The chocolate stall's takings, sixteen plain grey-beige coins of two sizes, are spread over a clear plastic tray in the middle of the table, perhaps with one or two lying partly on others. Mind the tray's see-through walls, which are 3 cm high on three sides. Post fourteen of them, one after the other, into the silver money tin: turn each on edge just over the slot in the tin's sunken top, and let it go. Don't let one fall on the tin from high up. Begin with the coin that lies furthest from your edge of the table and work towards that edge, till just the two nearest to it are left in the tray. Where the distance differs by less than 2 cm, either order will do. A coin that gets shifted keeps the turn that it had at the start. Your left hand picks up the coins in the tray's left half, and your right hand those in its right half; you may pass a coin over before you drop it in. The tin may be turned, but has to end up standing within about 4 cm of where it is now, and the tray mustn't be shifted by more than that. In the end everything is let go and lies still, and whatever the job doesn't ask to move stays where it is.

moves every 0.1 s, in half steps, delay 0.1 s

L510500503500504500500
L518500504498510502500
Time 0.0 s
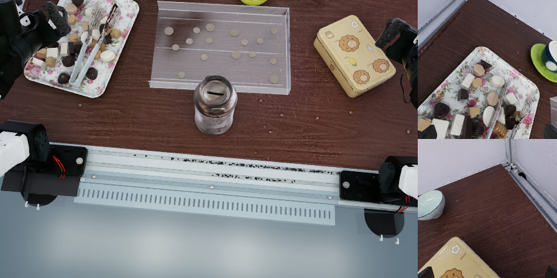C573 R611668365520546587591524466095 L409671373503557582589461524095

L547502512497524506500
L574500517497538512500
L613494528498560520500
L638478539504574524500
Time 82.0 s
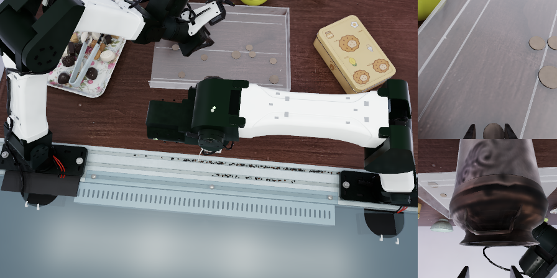C573 R507656326507571570401498511035 L502704382565571526537500407023

R612446453480526540500 L493452489498504504492
R614468455473538553500 L490422483503504506492
R607502468464556566500 L474382460512514519492
R598522479459570576500 L467344447527522528495
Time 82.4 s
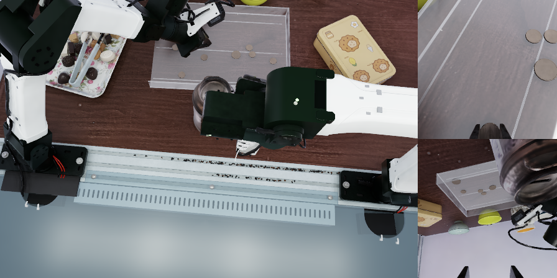C573 R528647320500577564405480524035 L499704378560577521536497407017

R578540499456586584500 L464316437546540540495
R561550508454596589500 L462306435559554551506
R536558521454602593500 L459330429566570564500
R519562528455604595500 L449362424568580578500
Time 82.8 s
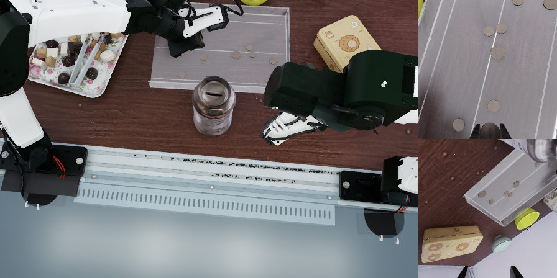C573 R546652323494586551438457565035 L496680365547585523512520403017

R498566544459606596500 L445390425566586584500
R483564556461606598500 L445400431564588586500
R463568576465602598500 L454402442562590581500
R450570591467600599500 L464404453559588575500
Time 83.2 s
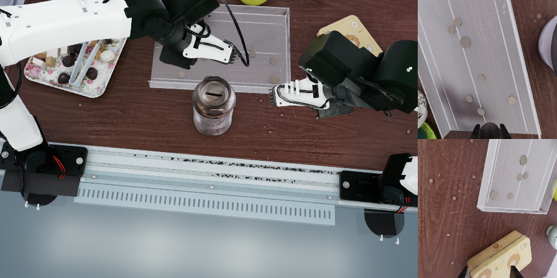C573 R554664330486589543500457590035 L493669350523593530458537417017

R432570609473590597500 L474416462555584569500
R417568620477580595500 L481430468550580568500
R403566625482564584500 L491440473548576564500
R401562626487552576500 L498440474546572560500
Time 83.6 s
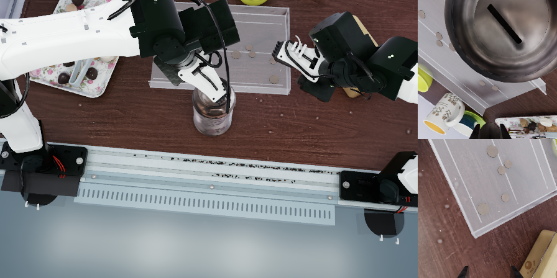C573 R551678345474587542553476582035 L492662340508590542418530451017

R402548618494536565500 L506440477543568552500
R408540609497526555500 L512440481541562548500
R415534598500518542500 L518446482538556541500
R418530592501512536500 L525448484536552537500
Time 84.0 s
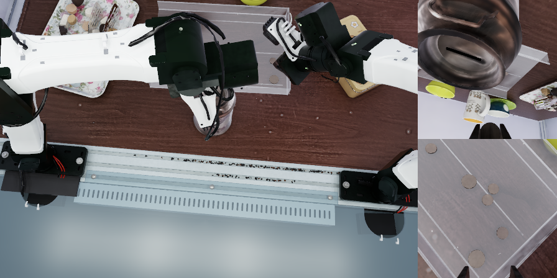C573 R543690359466584543570492571035 L496658333502584554402512485017

R420516590505506530500 L530458481531542527500
R424506589509504527500 L536464481524534518500
R431504581508502521500 L533476485519524508500
R436510572506500520500 L527486489514518503500
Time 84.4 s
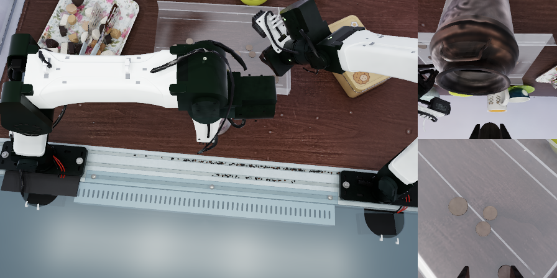C573 R536696368463582544573496569035 L501658327502580560400499504017

R443512561506500518500 L518488498512512497500
R449514553505498516500 L514490503510508495500
R456512544503498516500 L513496507509506493500
R458510540503498516500 L511498509509506491500
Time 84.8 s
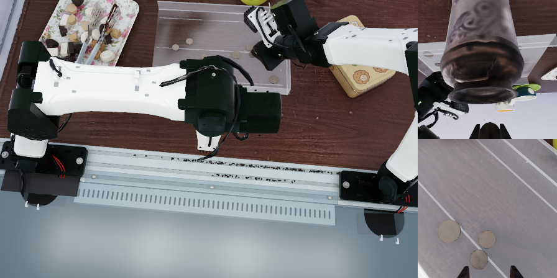C573 R533701373462581545573496568035 L502660325502579561400496508017

R461504534505498516500 L513498511509504491500
R465500529505498514500 L513492511507504489500
R466494527503498514500 L515484513507504487500
R468494525503498514500 L513488513507504487500
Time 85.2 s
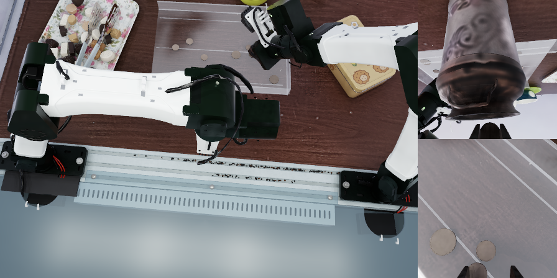C573 R532702374462581545573496568035 L502665325501579561400495508017

R470494523503498514500 L511486513509504487500
R470494523503498514500 L511484513509502487500
R472494523503498514500 L513476513509502485500
R472494521501498512500 L511474509505502487500
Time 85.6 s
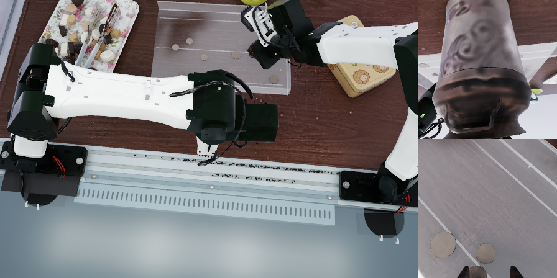C573 R531702375461580546573497568035 L502668326501578563401494509017

R476494518501500510500 L509474507503502488500
R481492514501500508500 L509472507503502488500
R491492507 L509472505503502488500
R496498500 L507472505503502488500
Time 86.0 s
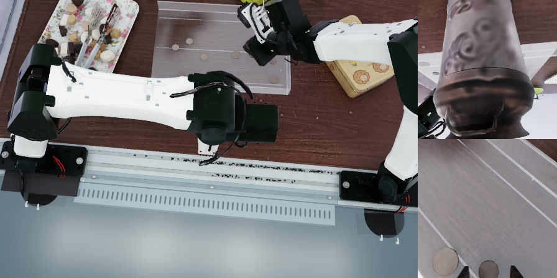C573 R528701377457578546573500569035 L503668326502577563401495509017

L507472505503502488500
L507474505501502490500
L507474505501502492500
L505476506501502494500
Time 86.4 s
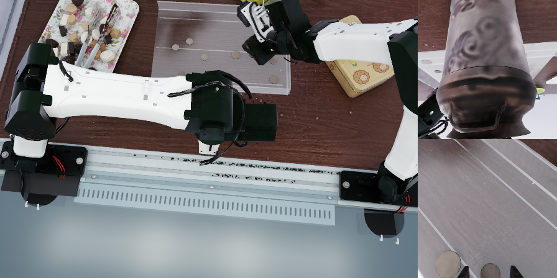C573 R528701377456577546573500569035 L503667326504577563400498509017

L502482504
L502488504
L502492504
L502496504
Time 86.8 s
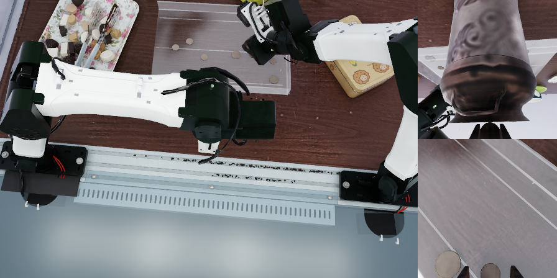C573 R528701377456577546573500569035 L503665326506577563401499510017

L502496504
L502496504
hold
hold
hold
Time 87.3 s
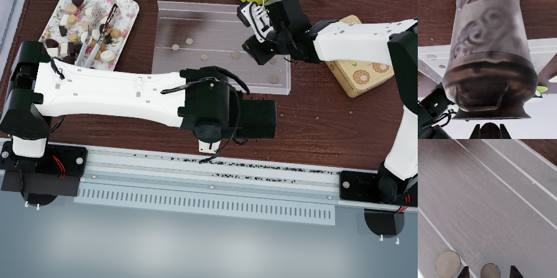C573 R528701377456577546573500569035 L504665326507577563401500510017

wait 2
R502508500
R502514500 L500502502
R504518498
R502520500 L500502504
R502516500
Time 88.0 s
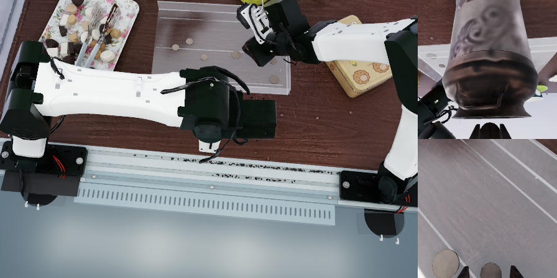C573 R528704377457578545573500569035 L504664326507577564401500511017

R502510500
R504506498
R506506495
R506506495
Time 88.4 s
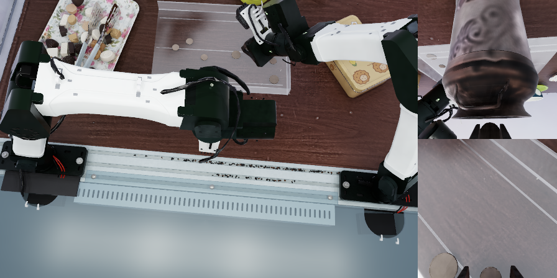C573 R527704378457578546573500569035 L504664326507577564401499511017

R506506495
R506506495
R506506495
R506506495
R506504495
R506506495
R506504495
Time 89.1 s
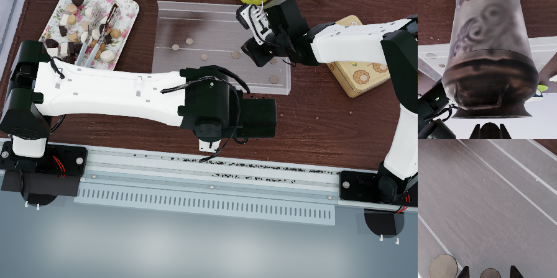C573 R527704378456577547573500569035 L504664326507577564401500511017

R505504493
R506504495
R506504495
R506504495
R506504495
R506504495
R506504495
R506504495
R503504494
R503504494
R504504496
R504504496
R504504496
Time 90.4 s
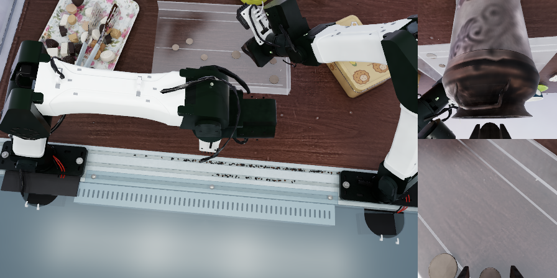C573 R528704378456577546573500569035 L504664326507577564401500511017

R502504496
R502504496
R502504498500500498495 L500502500500500500518
R502504498500500500495 L500502500500500500518
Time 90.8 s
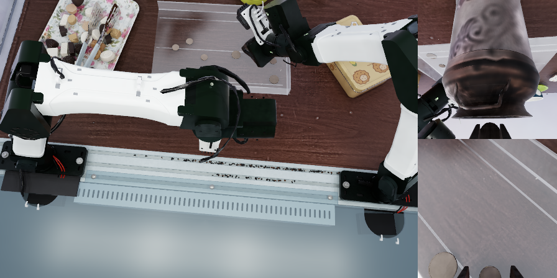C573 R528704378456577546573501569034 L504664326507577564401500511021

R502504498500500500492 L500502500500500500514
R502502500500500500492
R500502500500500500492
R500502502500500500492
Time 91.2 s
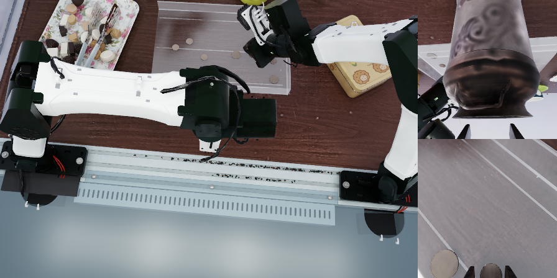C573 R528704377456577545573501569023 L504664326507577564401500511034

R500502502502500500492
R500502502502500500492
R500502502502500500492
R500502502502500498495
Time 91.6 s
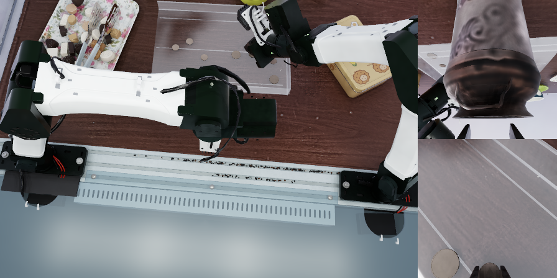C573 R528704377456577545572501569017 L504664326507577564401500511034

R500502502502500498495
R500502504502500498506
hold
hold
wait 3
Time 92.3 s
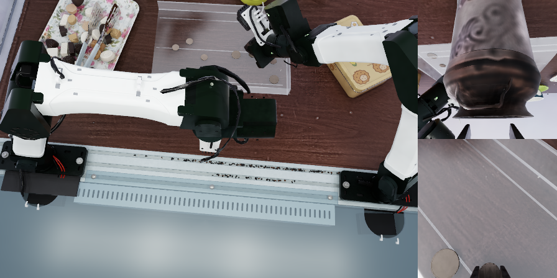C573 R528704377456577545572500569017 L504665326507577564401500511035

R500492502 L494490499
R502480500 L489480495
R505454487501498494500 L471456489498502498500
R510426477505494487500 L452430482
R512388453511478471500 L419412475491494485500
R506352435520460460500 L389404474481486474500
R489324423529438447500 L369426472468470459500
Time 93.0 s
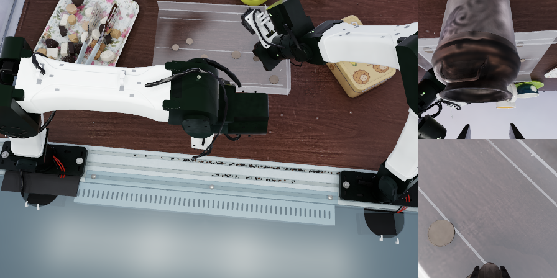C573 R535700370469586541568490573017 L496656326509577563400504509034

R481312421534422437500 L365452474457456450500
R479328422535412426500 L376488485446436439500
R486352415533406419500 L393512496440422433500
R490374417530404413500 L417530512435406428500
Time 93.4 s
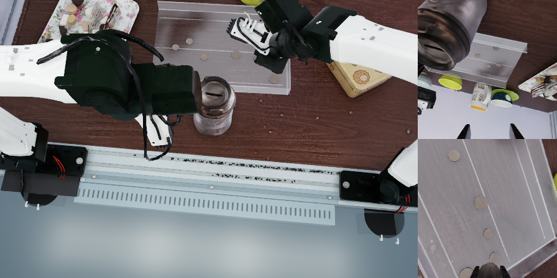C573 R531678357482588543525461589017 L473650325515585551405527483035

R489382421528402415500 L441536517434400422500
R482386433529406421500 L470544525436396418500
R476398440527408423500 L489546533438394415500
R471418448525414425500 L512548545442396413500
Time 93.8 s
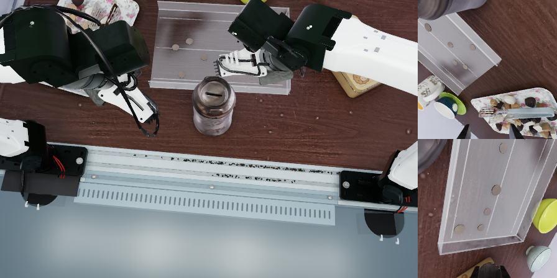C573 R528663345498587550463453580017 L459658332520590538440542432035

R466430453523418428500 L529548556445396409500
R460436458522424436500 L551554574449400406500
R454436462523430442500 L570554588453404404500
R449442465521436448500 L592550604459418405500
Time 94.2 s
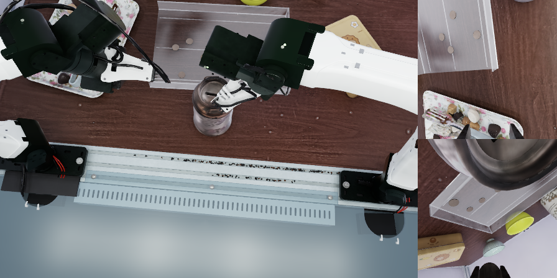C573 R523657338508581558421470553017 L456672342531589532500534406035

R445446467522440452500 L609546612465430409500
R439456470518448460500 L617540612472448418500
R437460470517454468500 L618530608479462428500
R435472472512466481500 L614516598488474439500
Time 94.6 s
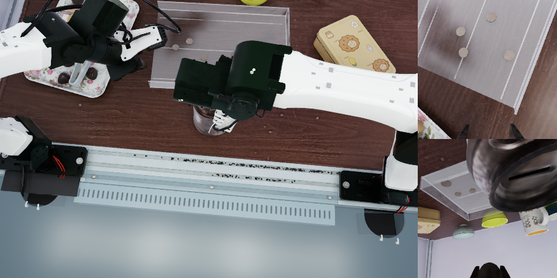C573 R514654333511573567404490526017 L465686357544584531540513409035

R435480472509474491500 L607508591495482446500
R443492475504482502500 L598500581500490456500
R450500479503488508500 L596492581502494462500
R462500481501492512500 L592484580507498467500
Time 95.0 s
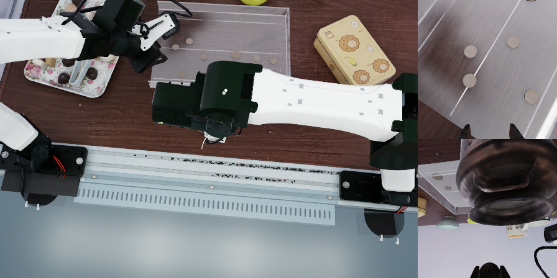C573 R508656329510571570401499515017 L474696367551581531549502413035

R464500483501494516500 L587486574507500471500
R469504487501496516500 L576490561506502475500
R473510486501496514500 L567494554506502477500
R477512490501498514500 L561494547504502480500
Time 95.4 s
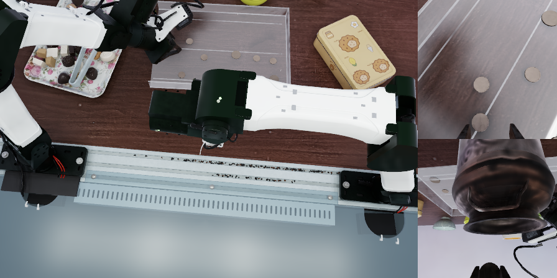C573 R506659328510571570401500514017 L482700376554578532550501413035

R477510490501498516500 L556492541504502480500
R477506492501498516500 L551490535504502482500
R475502492502498518500 L547488530504502482500
R475496492502498518500 L540484524504502482500
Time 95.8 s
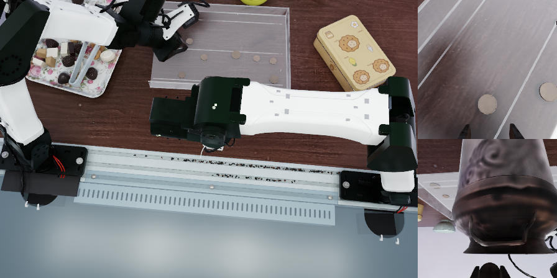C573 R506663328510570570401501513017 L484704379554578532550501413035

R477496492502498518500 L538480521504502482500
R477492490502498518500 L534480515504502484500
R479490492502498518500 L531480513503502484500
R477482490502498518500 L529480511501502486500
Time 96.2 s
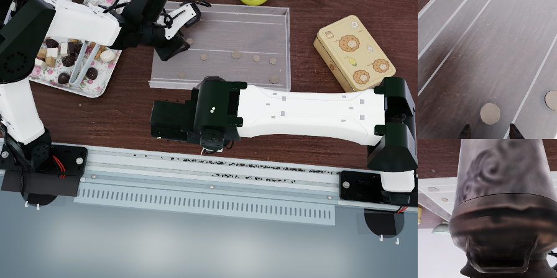C573 R506666328510570571401501513017 L485704380556576533550502413035

R479480492502498518500 L529480511501502486500
R479476490500498518500 L529480509501502486500
R479476490500498518500 L529480509501502486500
R481476490499498516500 L527480510501502488500
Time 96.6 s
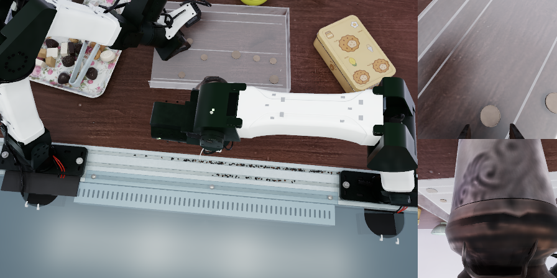C573 R506666328510570571401500513017 L486704380557575533550501413035

R481476490500498518500 L521480508501502490500
R483476492499498516500 L514486505501502492500
R487478493499500514500 L506494499
R494480497499500510500
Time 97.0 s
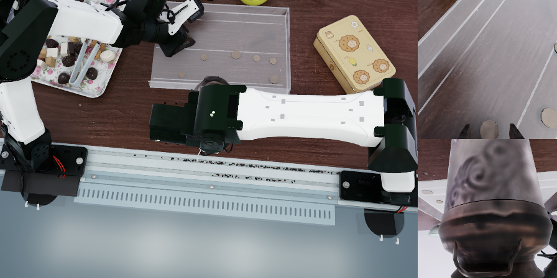C573 R504665327506570571401496512017 L489701382561572533549499413035

R496486498499502506500 L498502498
R496494498 L496504498
R496498498 L496504498
R496498498 L496504498
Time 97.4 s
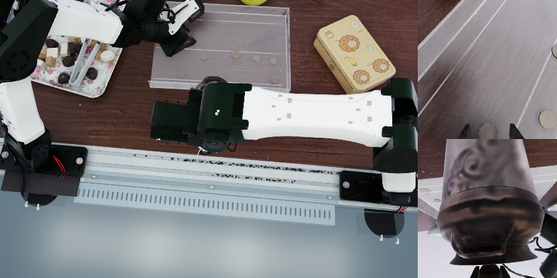C573 R504663327504570571401494512017 L490701382561572533549498413035

L496504498
L496504498
R502506498 L496504498
R502508500 L496504498
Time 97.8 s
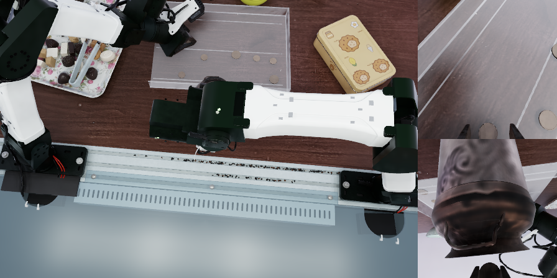C573 R503662327503570571401492513017 L490701382561572533549498413035

R502508500 L496504498
R502506500 L496504498
R500506500 L496504498
R500506500 L496504498
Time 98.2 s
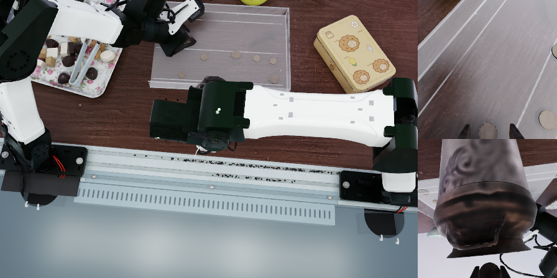C573 R503663327504570571401492513017 L490701382561572533549498413035

R500506500 L496504498
R498506500 L496504498
R498506500 L496504498
R498506500 L496504498
R500504500 L498504498
L498504498
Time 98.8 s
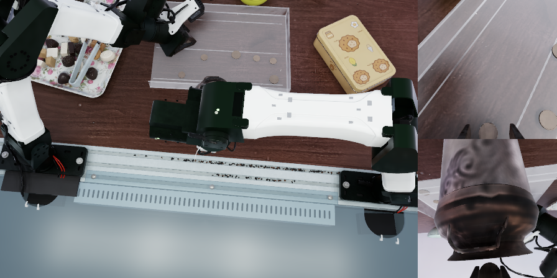C573 R503663327504570571401493513017 L489701382561572533549498413035

L498504498
L498502498
hold
hold
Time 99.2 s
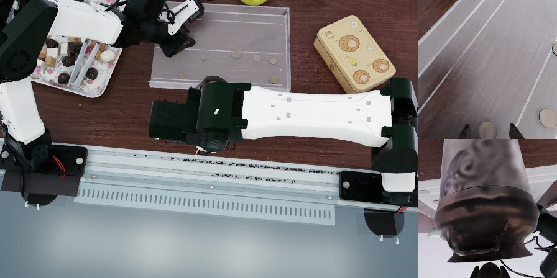C573 R503663327504570571401493513017 L489702381561572533549498413035

hold
hold
R500500500500500502518 L500506502
R500500500500500502518 L498512502
R500500500500498500514 L498518504
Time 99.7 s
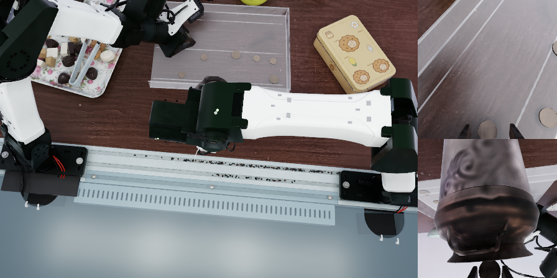C573 R503663327504570571401493513034 L489702381561573532549498413035

L499520506
L501516508
L503506508
L503504506
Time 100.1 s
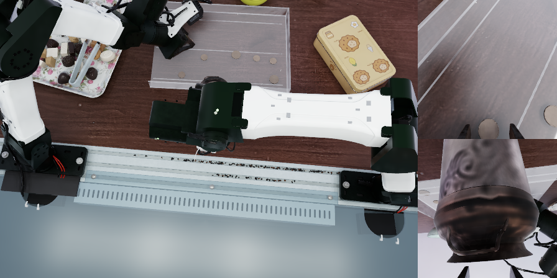C573 R503663327504570571401493513034 L489704381560573533549498413035

L502504504
L502504504
L500504504
R502496500 L500504504
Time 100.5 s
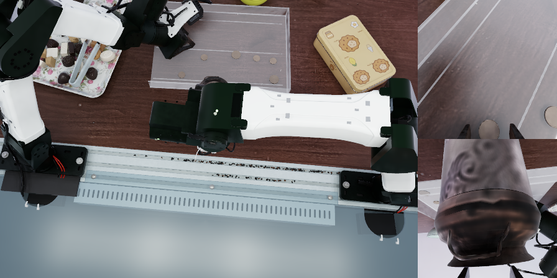C573 R503664327505570571401494512034 L489704381560573533549498413035

R502496500 L500506504
R502494500 L500504504
R500494500 L500504502
R500492500 L500504498
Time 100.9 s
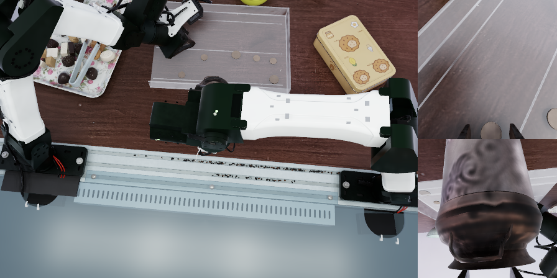C573 R503664327505571571401494512034 L489704382561572533549498413035

R500494500 L500504498
R500494500 L500504498
L500504496
L498504498
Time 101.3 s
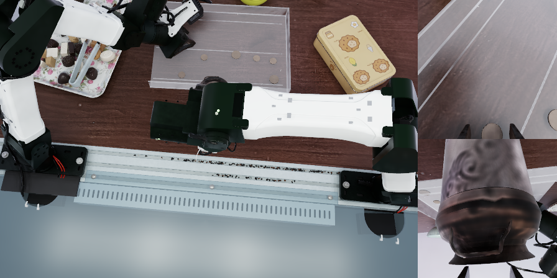C573 R504664327504570571401494512034 L489704382561572534549499413035

L498504496
L500504496
L500504496
L500504498
L498504496
L500504498
L498504498
L500504498
L498504498
L498504498
L500504498
L500504498
hold
R502490498 L500504498498500502495
R506480495 L500504498500500502495
R523456486500500504500 L500504498498500502492
R540436476499500506500 L500502496498500502492
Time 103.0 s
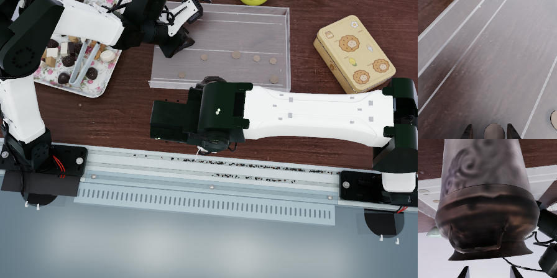C573 R504662327504570571401493512034 L489704383561571534550499413029

R569424467494508521500 L497492494498500502492
R593424461491518535500 L497482492498500502492
R615452463483536550500 L492456481501504506492
R621480465475550561500 L487428471503508512492
